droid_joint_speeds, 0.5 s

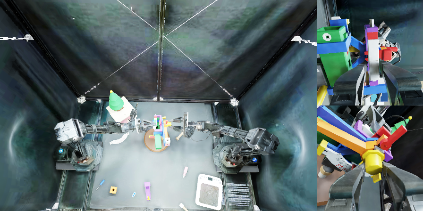R joints -38 -9 52 -49 -44 -9, 159 -70 228, 9 98 -16, 74 5 67, 25. L joints 28 5 50 21 -60 -105, 150 25 229, 17 -98 5, 4 6 100, 15. Camera -217 19 1256, 44 -1 -90, 1 -100 2

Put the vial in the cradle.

[0.00, -0.01, 0.00, 0.00, 0.01, 0.01, 1.00, -0.18, -0.02, 0.00, -0.43, 0.09, 0.24, 1.00]
